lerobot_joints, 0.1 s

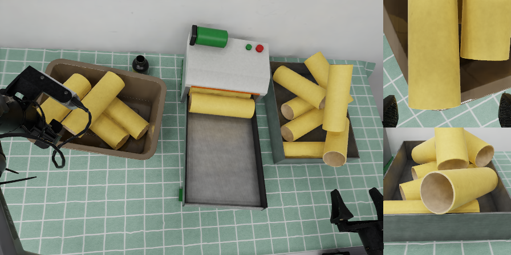R joints -8 -1 3 19 19 -21, 178 -296 145, 96 -4 -28, -3 -100 2, 100. L joints 23 97 -81 -12 66 62, 362 409 175, 26 -3 -96, -55 -83 -12, 74. Camera 156 206 733, 31 -19 -93, -7 -98 17
{"right_j1.pos": -8.1, "right_j2.pos": -0.7, "right_j3.pos": 3.0, "right_j4.pos": 18.9, "right_j5.pos": 19.3, "right_j6.pos": -20.7, "right_grip.pos": 100, "left_j1.pos": 23.3, "left_j2.pos": 97.4, "left_j3.pos": -81.4, "left_j4.pos": -11.5, "left_j5.pos": 66.1, "left_j6.pos": 61.7, "left_grip.pos": 74}

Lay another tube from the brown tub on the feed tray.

{"right_j1.pos": -8.1, "right_j2.pos": -0.7, "right_j3.pos": 3.0, "right_j4.pos": 18.9, "right_j5.pos": 19.3, "right_j6.pos": -20.7, "right_grip.pos": 100, "left_j1.pos": 24.8, "left_j2.pos": 98.4, "left_j3.pos": -82.9, "left_j4.pos": -10.9, "left_j5.pos": 65.9, "left_j6.pos": 62.0, "left_grip.pos": 75}
